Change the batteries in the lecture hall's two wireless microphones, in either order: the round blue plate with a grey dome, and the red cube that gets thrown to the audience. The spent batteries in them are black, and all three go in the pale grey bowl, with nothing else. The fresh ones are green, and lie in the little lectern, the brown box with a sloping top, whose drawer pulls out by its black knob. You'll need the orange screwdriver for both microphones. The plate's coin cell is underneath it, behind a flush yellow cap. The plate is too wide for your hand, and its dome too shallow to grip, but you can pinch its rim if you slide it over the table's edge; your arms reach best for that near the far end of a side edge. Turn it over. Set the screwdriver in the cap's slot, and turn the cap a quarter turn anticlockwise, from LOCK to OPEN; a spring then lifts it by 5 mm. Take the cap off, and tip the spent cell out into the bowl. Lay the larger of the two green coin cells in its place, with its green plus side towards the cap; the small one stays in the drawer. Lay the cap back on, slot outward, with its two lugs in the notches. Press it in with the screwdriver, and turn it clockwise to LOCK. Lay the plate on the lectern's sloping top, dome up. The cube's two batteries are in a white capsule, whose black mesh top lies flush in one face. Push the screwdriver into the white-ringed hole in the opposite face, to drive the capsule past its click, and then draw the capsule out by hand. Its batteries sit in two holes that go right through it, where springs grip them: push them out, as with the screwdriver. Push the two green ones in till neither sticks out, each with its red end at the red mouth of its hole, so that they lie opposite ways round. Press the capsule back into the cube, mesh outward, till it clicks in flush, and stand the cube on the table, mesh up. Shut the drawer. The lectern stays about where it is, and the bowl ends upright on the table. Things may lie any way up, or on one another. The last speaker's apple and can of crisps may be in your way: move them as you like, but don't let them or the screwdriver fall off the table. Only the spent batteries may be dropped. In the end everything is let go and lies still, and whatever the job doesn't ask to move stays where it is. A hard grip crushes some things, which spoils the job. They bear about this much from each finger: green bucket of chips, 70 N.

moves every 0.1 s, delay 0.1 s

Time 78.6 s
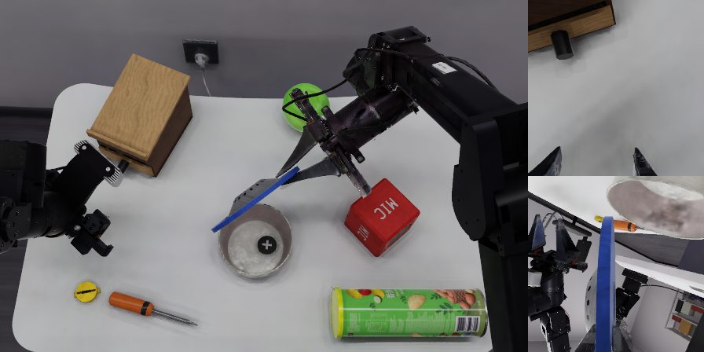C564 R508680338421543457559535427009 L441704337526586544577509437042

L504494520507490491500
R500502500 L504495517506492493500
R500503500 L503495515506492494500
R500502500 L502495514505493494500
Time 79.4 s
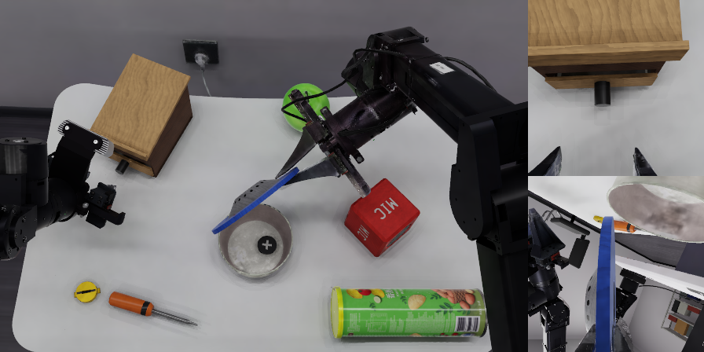C564 R508681338421543456559536428008 L442702346528575560590502456042

L502496510504496497500
L502496508503497498500
L501496506503499499500
L501496504
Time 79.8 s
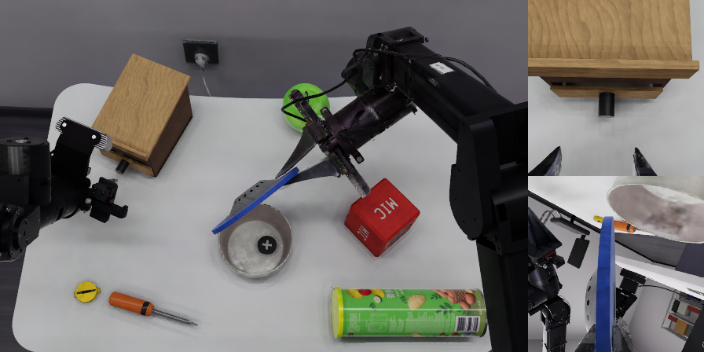C564 R508681338421543456559536428008 L442702348527573562592500460042

L501496504
L501496504
L501496503
L501497503
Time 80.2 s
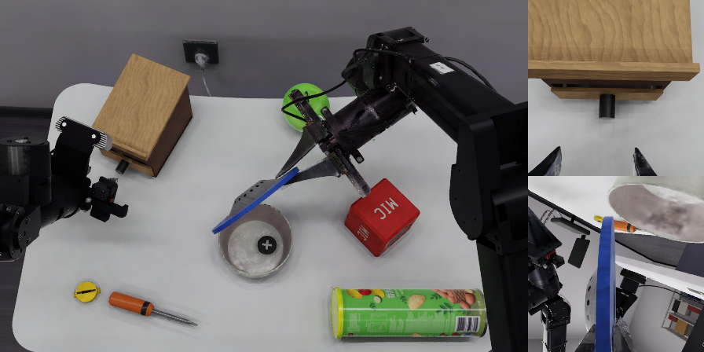C564 R508681338421542456559536428008 L443702349527573563592501460042

L501498502
hold
hold
hold
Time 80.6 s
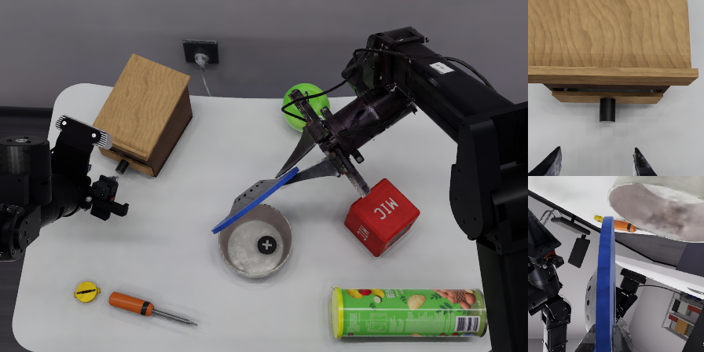C564 R508681338421542456559536428008 L443701349527572564592501460042

R500499499498502499492 L501503503
R500499499495503497492 L503507505
R501497499490506494492 L506516509
R501495499487508492492 L508523512
R501494499484509491492 L508522514
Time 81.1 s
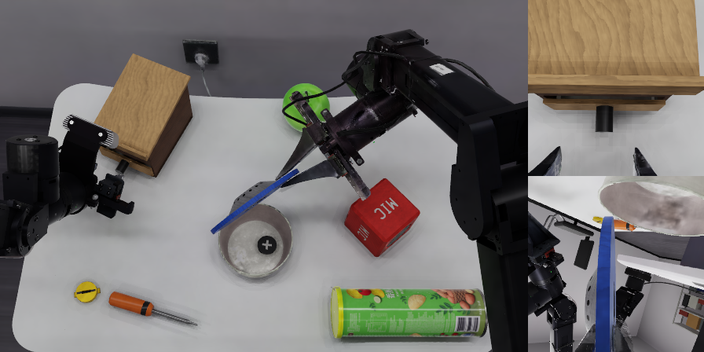C564 R508681337421542456557526422008 L444706352528572564591501459042

R501495500484509491492 L507518514
R502495499483509490492 L505511511
R502494498483510490492 L503508507
R502494497482510490492 L501504503
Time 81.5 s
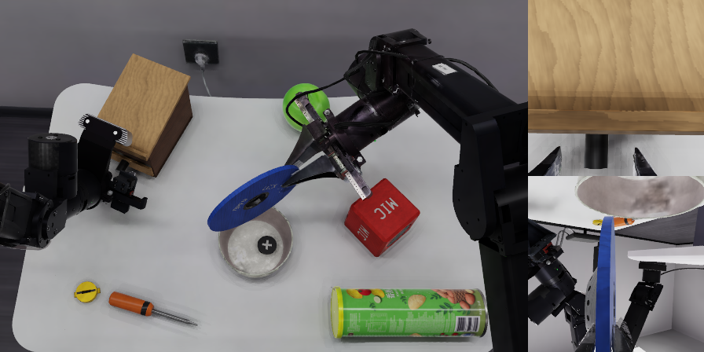C564 R509680337421542456548499412008 L447712357528572564591501459042

R502495498483509490492 L500502500
R502496498483509490492
R502496497482509490492
R502496497482510490492 L499502499500500500466
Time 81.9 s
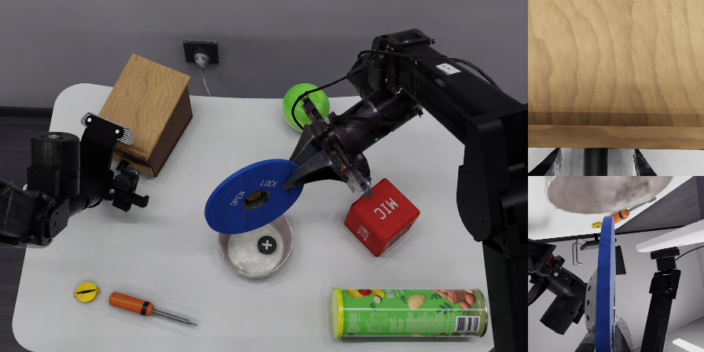C564 R509679336421542456538478410008 L447712357528572564591501460042

R502496497482510490492 L499502499500500500466
R501496498483509490492 L499502499500500500480
R500496498483509490492 L499502499499500500494
R500497495482508491492 L498502496499500500494
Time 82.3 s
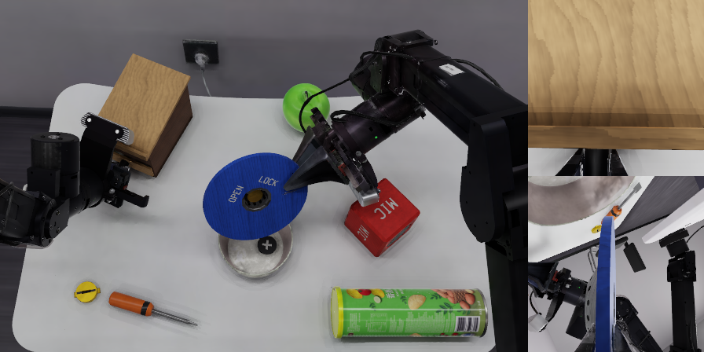C564 R509679335421542456523454414008 L447712357528571564591501460014

R499498492481507492492 L497502493499500500494
R497499490479506493492 L493502482
R496499488479506494492 L488503473
R493503488478506494492 L486503467
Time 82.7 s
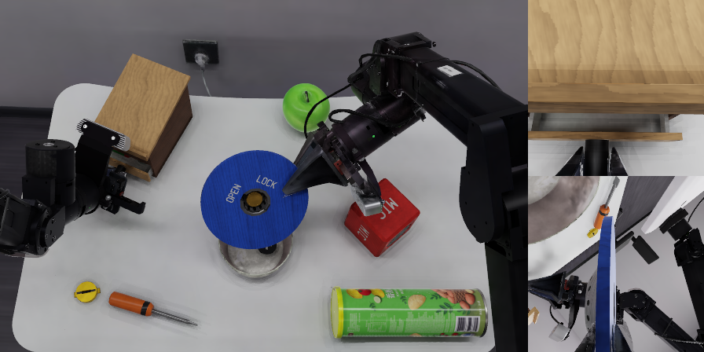C564 R509678333421539453511434426008 L446712353528571565591501460014

R491505490478505494492 L484503465
R494504493485503496492 L490503477
R493504493486503497492 L490503477
R490504494484504497492 L488504473
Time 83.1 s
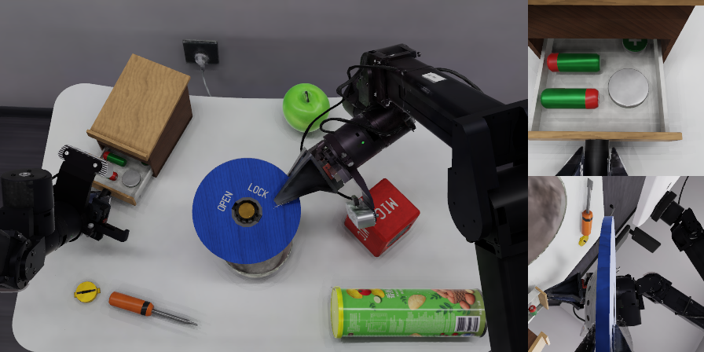C564 R506680330420533450503419441008 L441712343528571565591501460014

R491505494486503496492 L490504477
R490506493484503496492 L493504483
R489507493481504495492 L493504483
R489508489479505494492 L495504487
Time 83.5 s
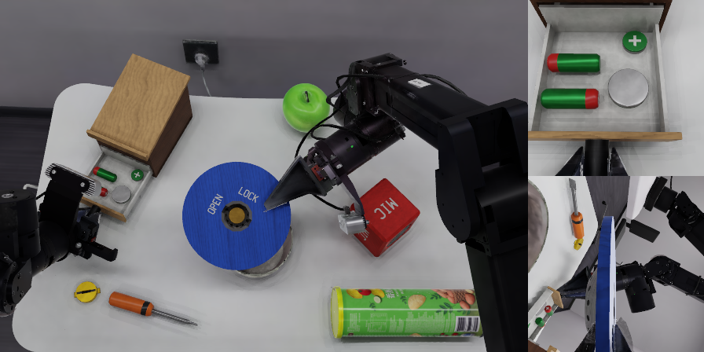C564 R503682328419527448498410456008 L438712337528570565591501459014

R492505488480504494492 L497504492
R495503492486503496492 L498504495
R496503493488503497492 L498504495
R497504492488502496492 L498504495
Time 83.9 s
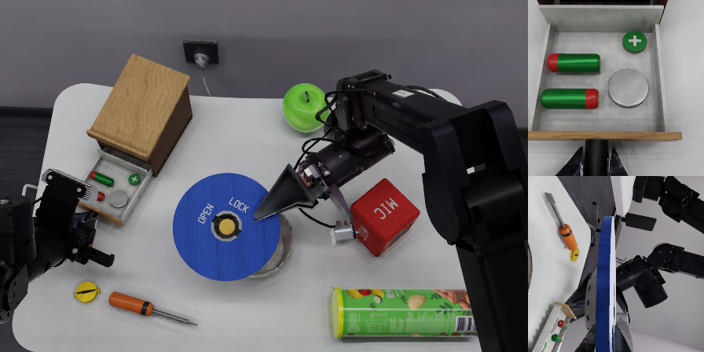C564 R500684325417521448491403476008 L437712335528570566591501459014

R496504492488502496492 L498504495
R497504492489502497492 L499504495
R497504493490502497492 L499504496
R497504493491501497492 L499503496
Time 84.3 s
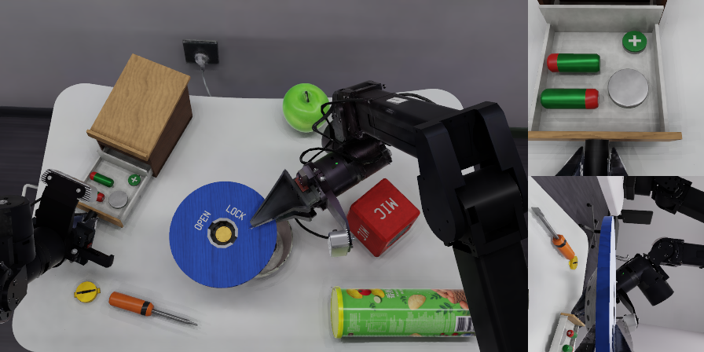C564 R499685323416516448488401489008 L437712335528570565591501459014

R498503495494501497492 L499503496
R499502497497500498492 L500503497
L500503497
L500503497
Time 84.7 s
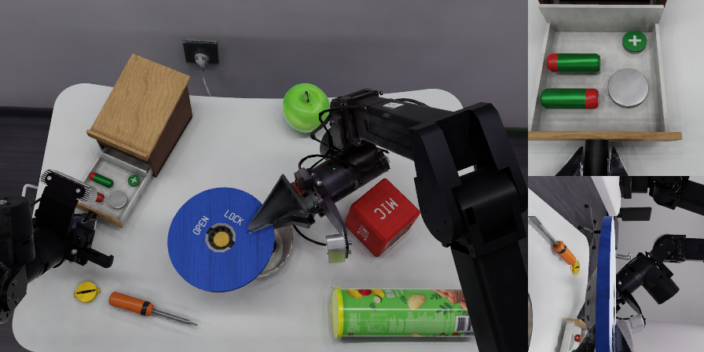C564 R498686322416515448486401495008 L437712335528570565591501459014

R500500497 L500503497
R500499497 L500503497
R500499498 L500503497
L500503497
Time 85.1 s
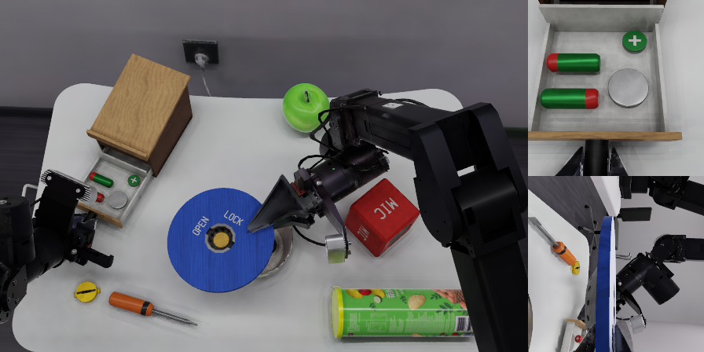C564 R498686321416515448485401496008 L437712335528570565591501459014

L500503498
L500503497
L500503497
L500503497
L500503497
L500503497
L500503497
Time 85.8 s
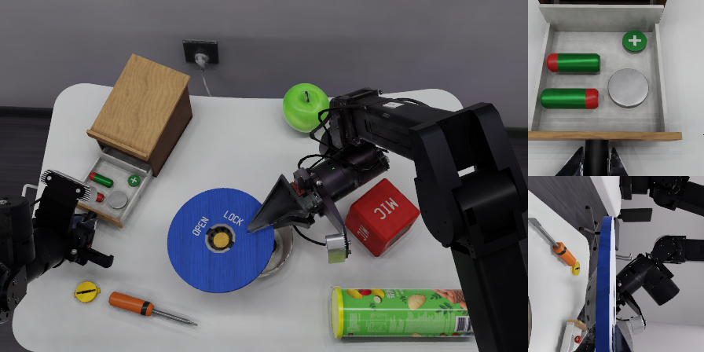C564 R498685321416515448485401495008 L437712335528570565591501459014

L500503497499500501525
L500503498499500501525
L501497504502501499516
L502491510505501499500
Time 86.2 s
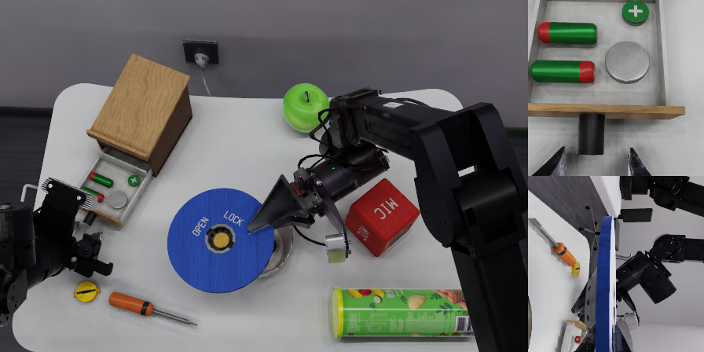C564 R498685321416515448485401495008 L436715332527574561592500460037

L503493507504501499500
L502495505503501499500
L501496503
L500489499
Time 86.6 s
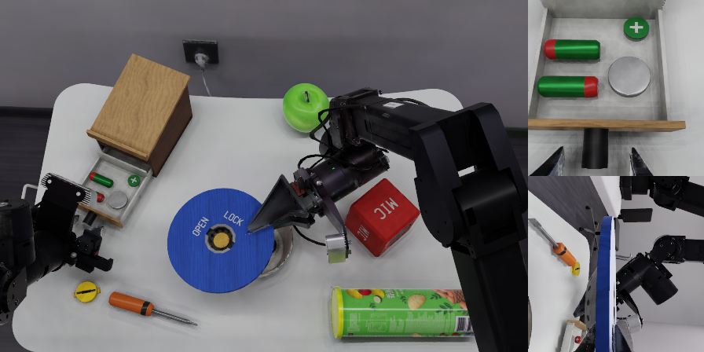C564 R498685321416515448485401495008 L437713334528572564591500459038

L498482496
L498475494499502502500
L498472492497505503500
L500483494496510506500
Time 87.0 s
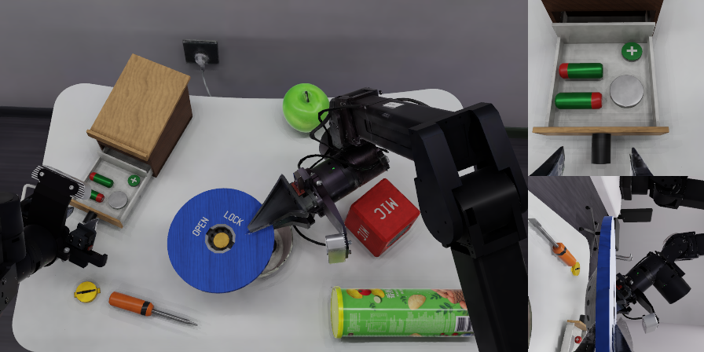C564 R498685321416515448485401495008 L437704333528570565591503458038

L503496496494515509500
L505503497494518510500
L505502500495519511500
L505503500496519511500
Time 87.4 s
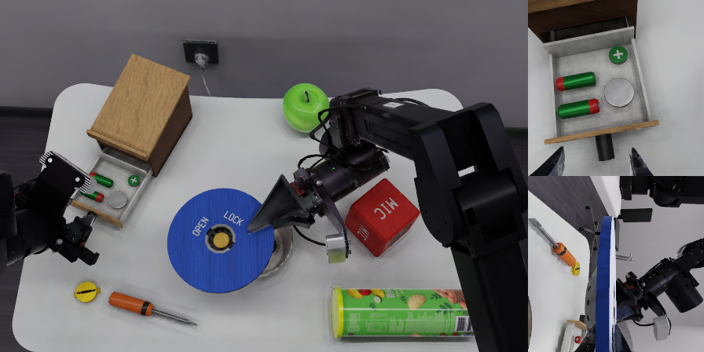C564 R498685321416515448485401495008 L437700334532577555579511440038

L505503499495519511500
L505503499495519511500
L505503499495519511500
L504503499495518511500
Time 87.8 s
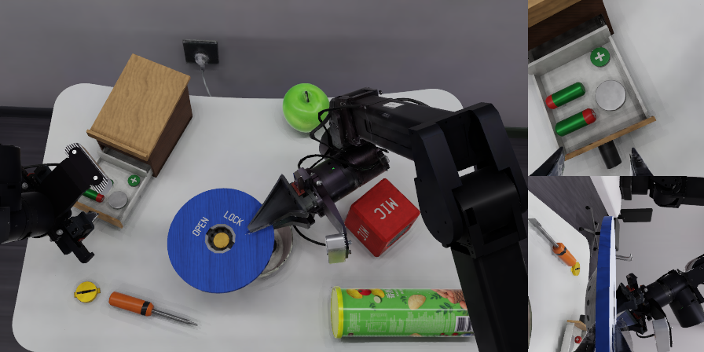C564 R498685321416515448485401495008 L439700336533583546563517424038

L504503499495518511500
L503503499496519512500
L503503499495519512500
L503502499495519512500
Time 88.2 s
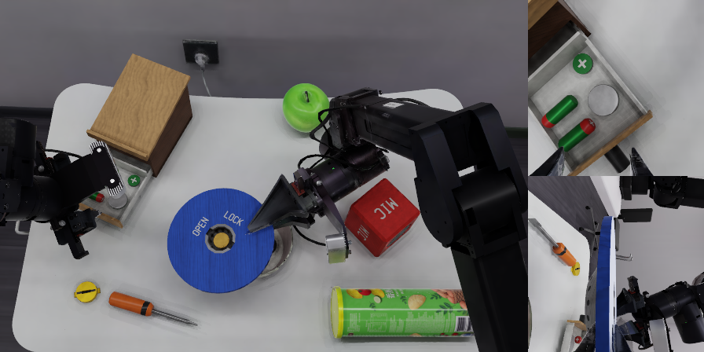C564 R498685321416515448485401495008 L441700337531589535540521411038

L503502499495518511500
L502503499495518511500
L502502499495519512500
L502502499495519512500
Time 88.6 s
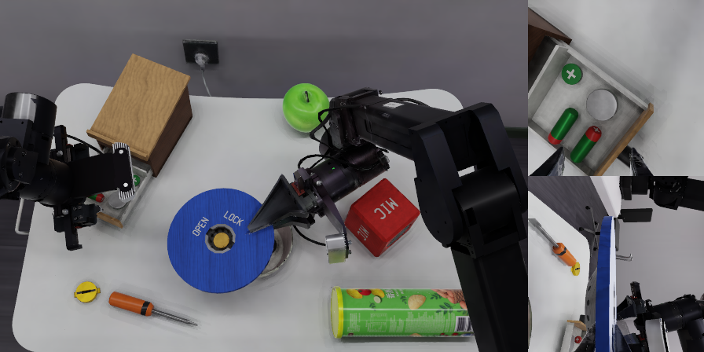C564 R498685321416515448485401495008 L442700339525594524515521403038

L502501499495519512500
L502502498495518512500
L502501499495518511500
L501501499495518511500
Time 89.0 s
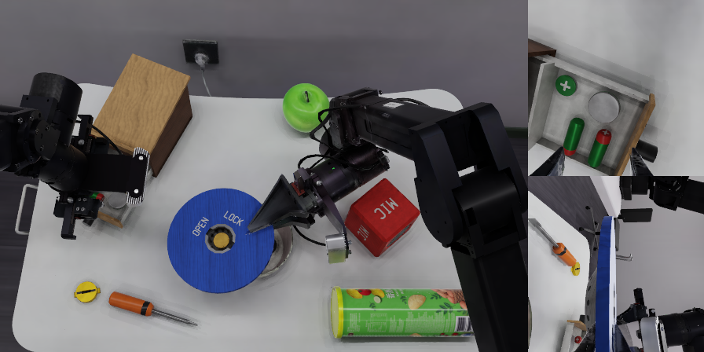C564 R498685321416515448485401495008 L444700341517597516489518402038

L501501499495519512500
L501505498495517511500
L500509497495514509500
L498508497496509507500
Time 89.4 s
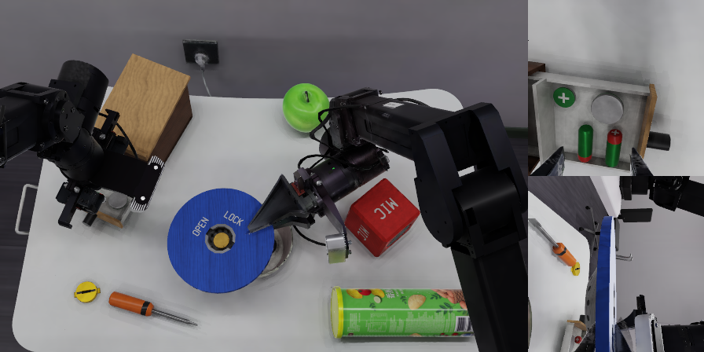C564 R498685321416515448485401495008 L445700342507599509466511407038

L498507497498505504500
L499507497498502502500
L499508498
L499509497498501502500
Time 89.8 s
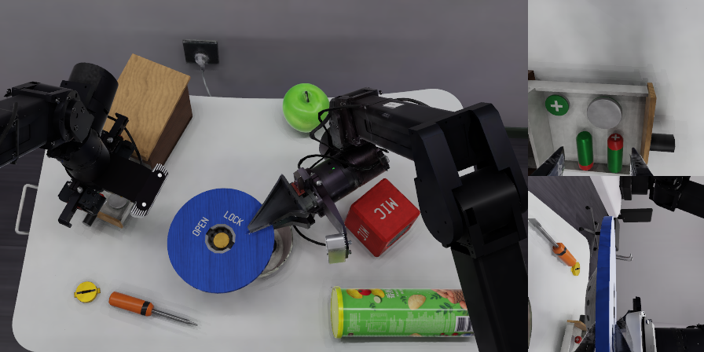C564 R498685321416515448485401495008 L445703342504600507460508409038

L499507498
L499504497
L498503496
L498502496
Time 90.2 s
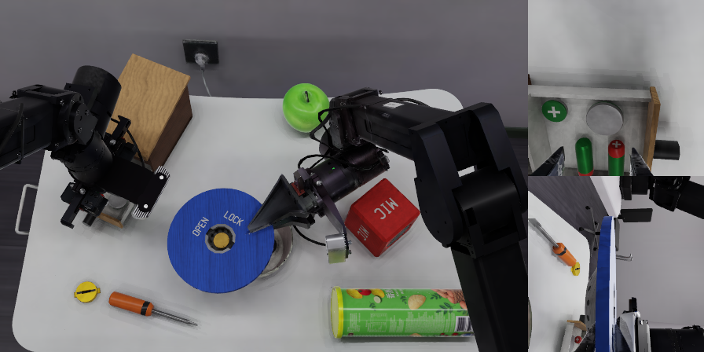C564 R498685321416515448485401495008 L445705343504600507459508409038

L498502496
L498501496
L498502496
L499502496
L499501497
hold
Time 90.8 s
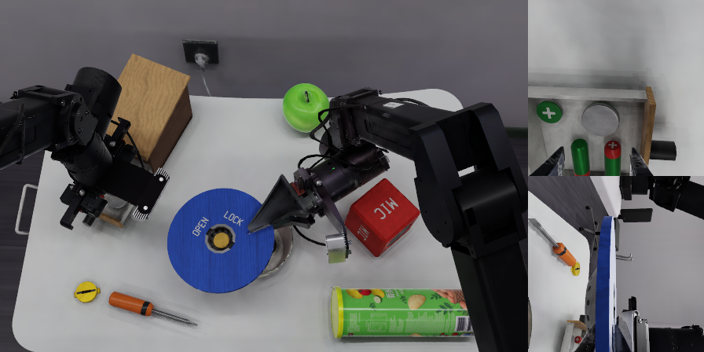C564 R498685321416515448485401495008 L445705342503600506459507409038

hold
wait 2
L500502501
L501503501
L501508502
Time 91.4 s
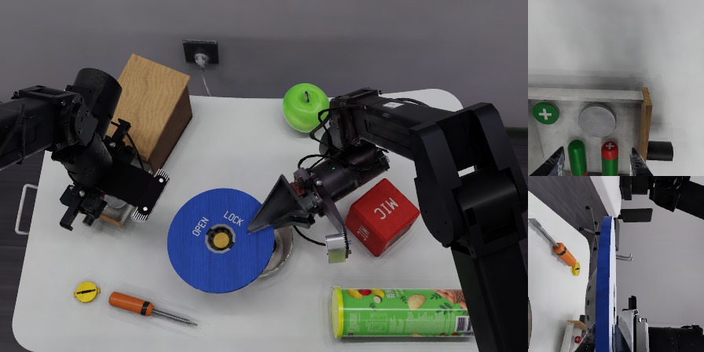C564 R498685321416515448485401495008 L445706342502600505459506409038

L502510504
L502513504
L501512503
L501508503
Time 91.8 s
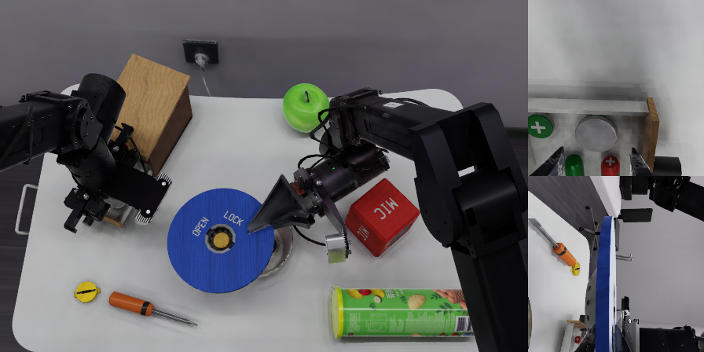C564 R498685321416515448485401495008 L445710342502600505459506409038

L501506503
L501507503
L500508502
L500506502
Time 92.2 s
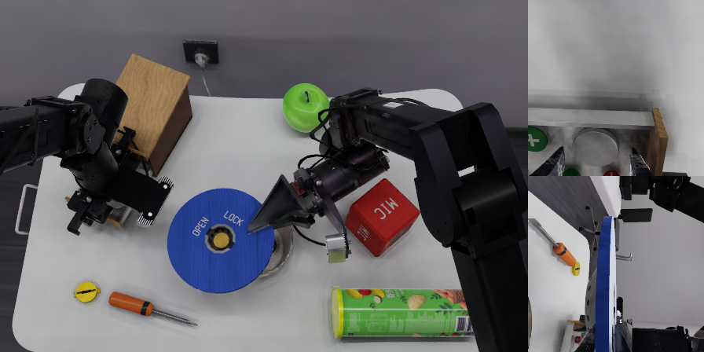C564 R498685321416515448485401495008 L445713342502600505459506409038

L500505502
L501506503
L501506503
L500505502
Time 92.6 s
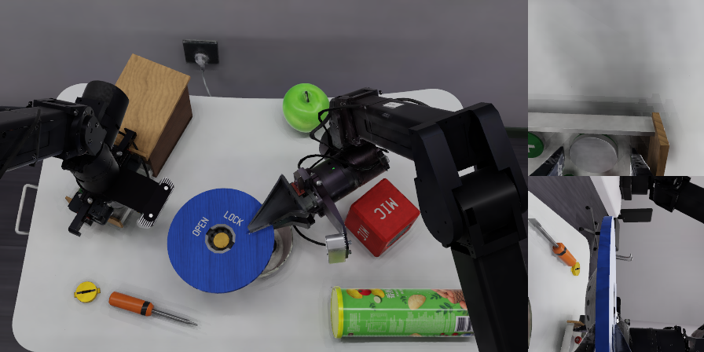C564 R498685321416515448485401495008 L446713343502600506459506409038

L499505501
L499505500
L500505500
L500506500
L499505500
L499505500
L499502500
L499498500
L499492499
L499486498
L499482499
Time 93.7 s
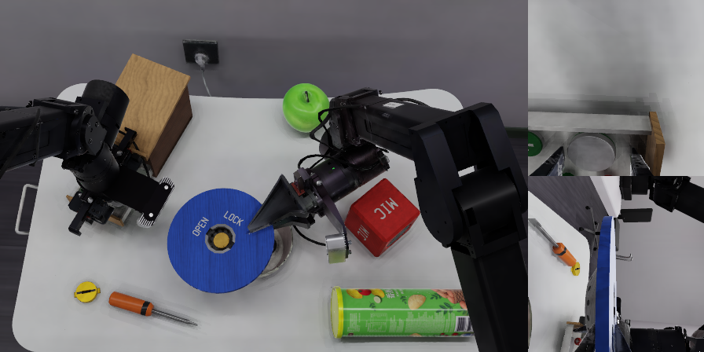C564 R498685321416515448485401495008 L445712342502600505459506409038

L499481501
L500485502
L500489502
L500493502
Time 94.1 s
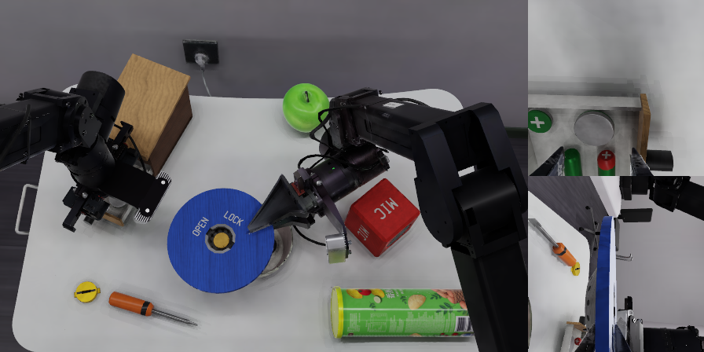C564 R498685321416515448485401495008 L445707342502600505459505409038

L500495502
L500496503
L500496503
L500497502
L500496503
L500497502
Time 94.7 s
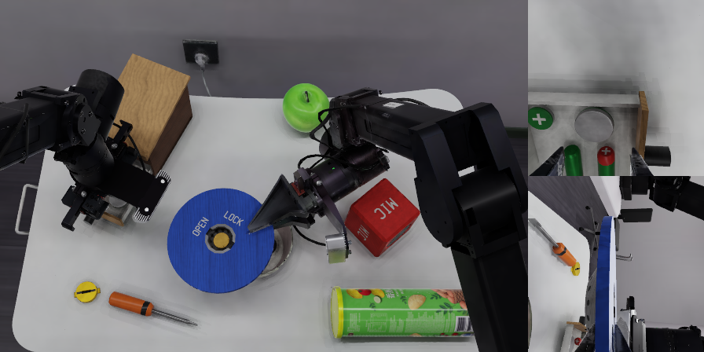C564 R498685321416515448485401495008 L445706342502600505459505409038

L500499501
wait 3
L500501501500499500500
L501502502
L501507503
L501511503500499501500
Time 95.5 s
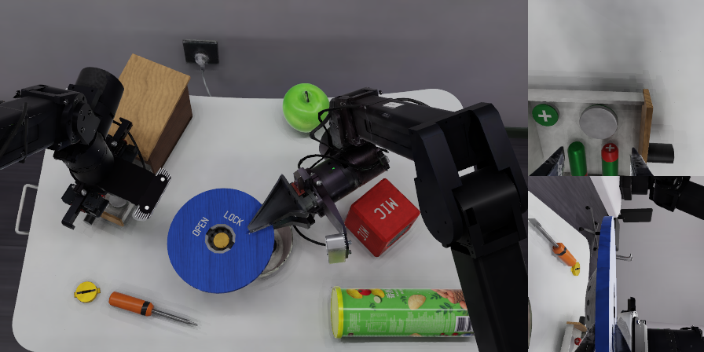C564 R498685321416515448485401495008 L445706343503600506459507409038

L501514502
L501514501
L501512500
L501510499
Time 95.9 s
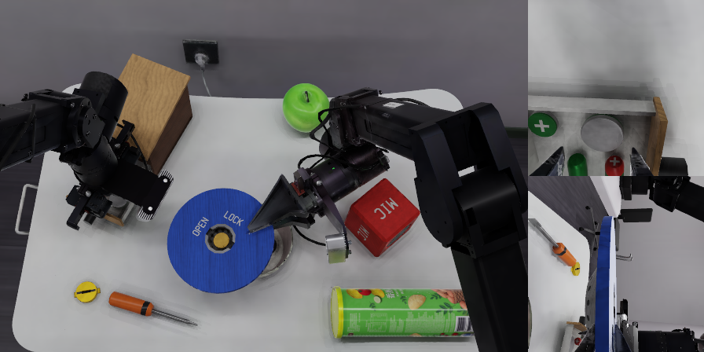C564 R498685321416515448485401495008 L445710344502600506459507409038

L501510499
L501511499
L501510499
L501509499
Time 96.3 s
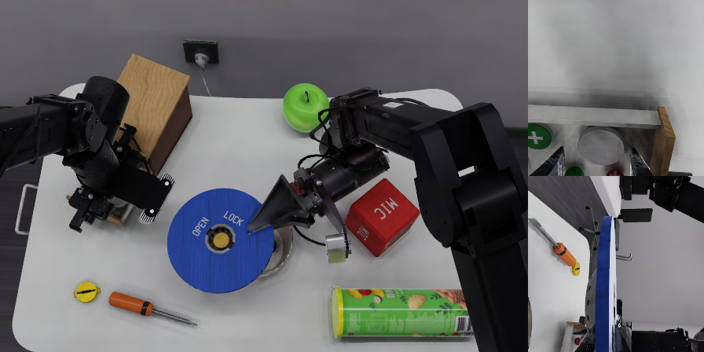C564 R498685321416515448485401495008 L445712344502600507459507409038

L501509499
L501509499
L501508499
L501508499
L501508499
L501508499
L501508499
L501508499
L501508499
L500504499
L500501499
L500494498
L500488497
L500484497
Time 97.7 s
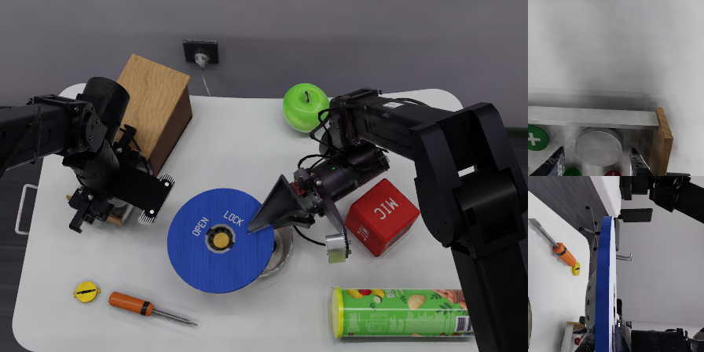C564 R498685321416515448485401495008 L445711343502600506459506409038

L500484498
L500489498
L500492498
L500496498
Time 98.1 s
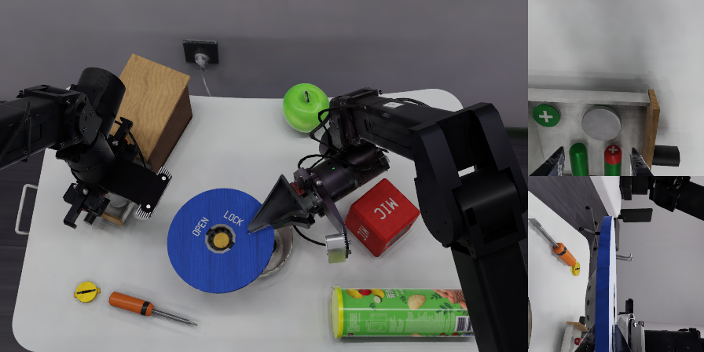C564 R498685321416515448485401495008 L445706343502600506460506409038

L501498499
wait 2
L501503499
L501505499
L501510499
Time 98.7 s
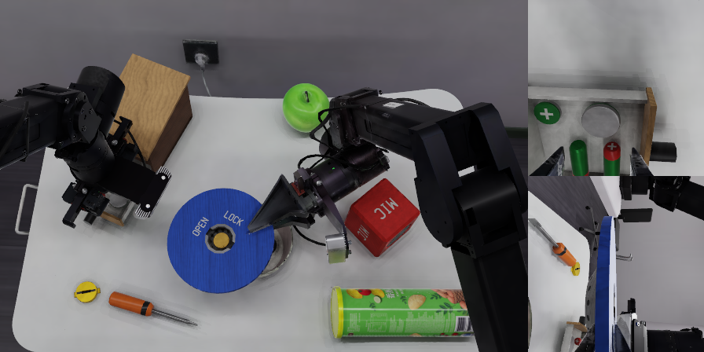C564 R498685321416515448485401495008 L445706343502600506460506409038

L501515499499499499500
L501517499
L501514500
L502511500
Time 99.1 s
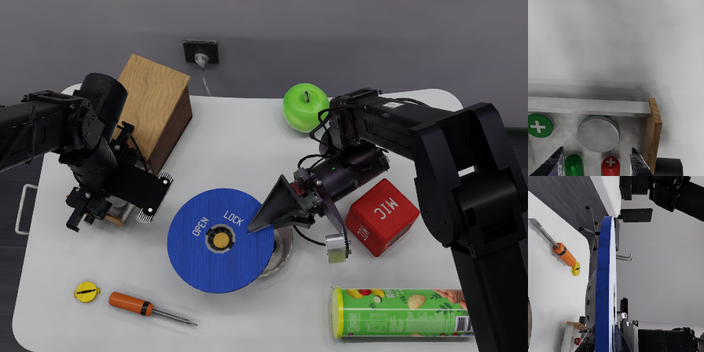C564 R498685321416515448485401495008 L445710343502600506460506409038

L502510499
L501511498
L501511499
L501508499
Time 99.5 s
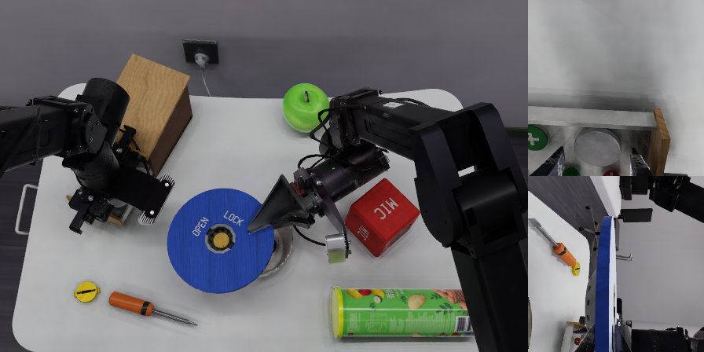C564 R498685321416515448485401495008 L445713343502600506460506409038

L501507499
L501508499
L501507499
L501507499
L501507498
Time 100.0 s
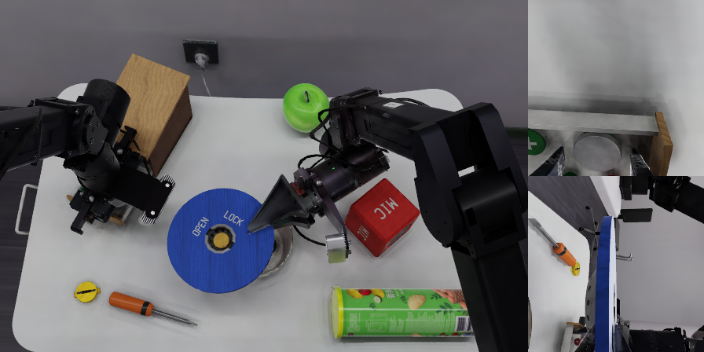C564 R498685321416515448485401495008 L446713344502600507460507409038

L501507498
L501507498
L501507498
L501507498
L501507498
L501505498
L501502498
L501497498
L500491497
L500487497
L501486499
L501488499
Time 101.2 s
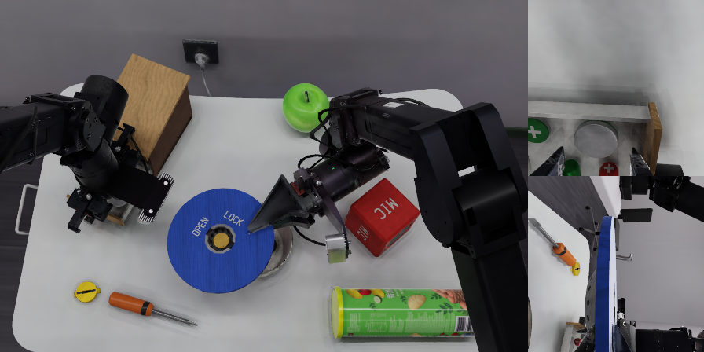C564 R498685321416515448485401495008 L445710343502600506460506409038

L501489499
L501491499
L501494499
L501497499
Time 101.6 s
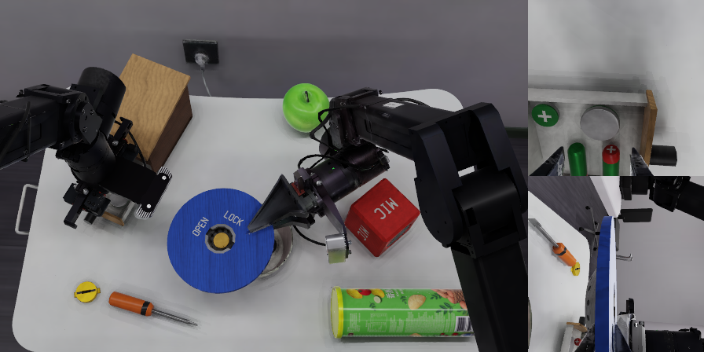C564 R498685321416515448485401495008 L445706343502600506460506408038

hold
hold
hold
L501502500
L501506499
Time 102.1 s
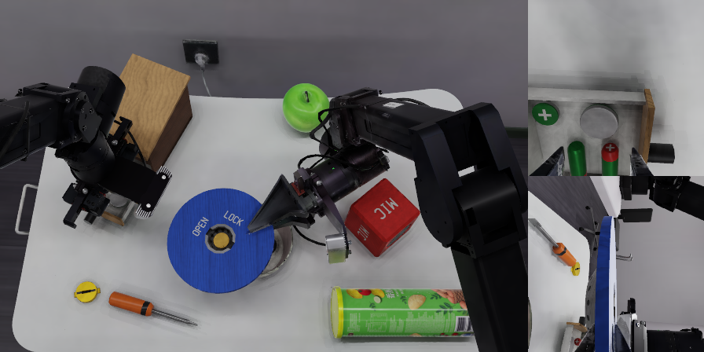C564 R498685321416515448485401495008 L445706343502600505460506408038

L501511500
L500515500
L500517499
L501515499
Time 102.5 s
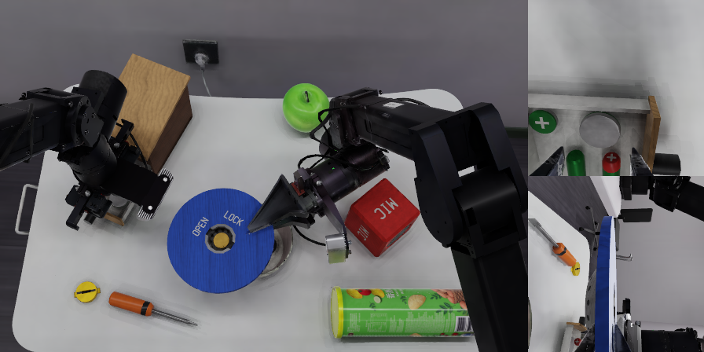C564 R498685321416515448485401495008 L446709343502600506460506408038

L501511500
L500510500
L500511499
L501512499
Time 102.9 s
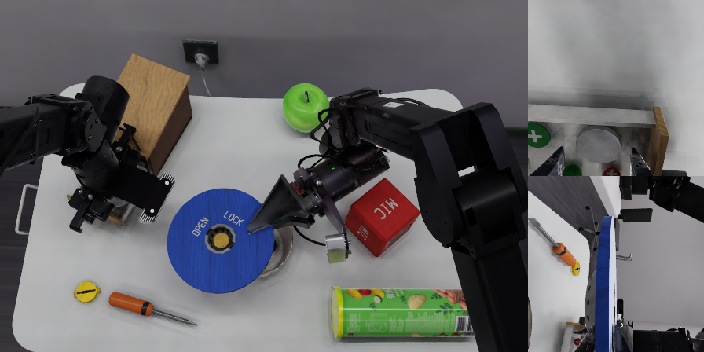C564 R498685321416515448485401495008 L446712343502600506460507408038

L501510499
L500508499
L500508499
L500508499
L500508499
L501507499
L501508499
L500508499
L500508499
L500508499
L500505499
L500502498
L500496498
L500491498
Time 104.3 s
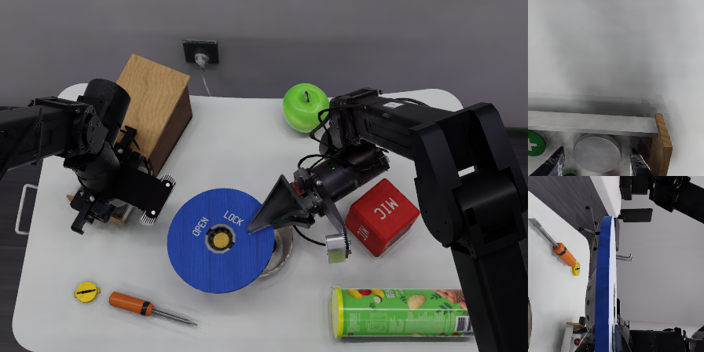C564 R498685321416515448485401495008 L446713343502600506460506408038

L500487498
L500487499
L500488498
L500489498
